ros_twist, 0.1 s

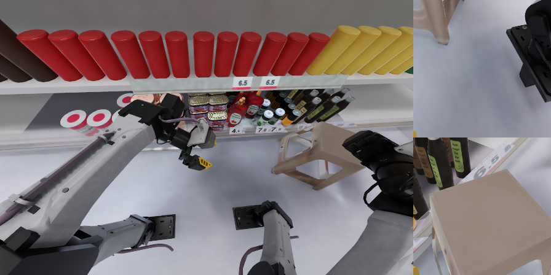R 155 -464 305, 52 -74 -43, -82 -57 0, 73. L 214 -29 212, -30 -83 -48, -95 31 6, 71. Camera 77 11 572, 48 -8 -87, -9 -100 4

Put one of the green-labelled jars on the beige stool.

right_twist: {linear: {x: 0.000, y: 0.000, z: 0.000}, angular: {x: 0.00, y: 0.00, z: 0.00}}
right_gripper: {position: 0.072}
left_twist: {linear: {x: 0.002, y: -0.006, z: -0.007}, angular: {x: 0.00, y: 0.00, z: -0.04}}
left_gripper: {position: 0.070}
